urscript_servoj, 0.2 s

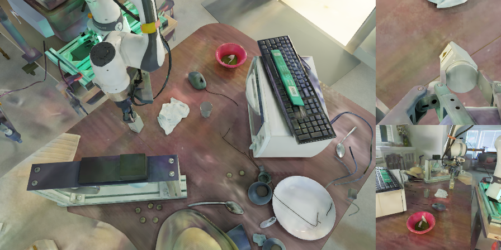R joints 21 19 -47 -151 44 159 63, 332 -226 116, 0 2 -100, 77 -64 -1, 45. Camera 812 -442 965, -30 34 -89, 76 65 -1
servoj([0.3620, 0.3265, -0.8138, -2.6410, 0.7719, 2.7736, 1.0923])
rq_move(125)

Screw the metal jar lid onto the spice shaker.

servoj([0.3262, 0.3619, -0.7759, -2.6119, 0.8085, 2.7852, 1.0565])
rq_move(7)
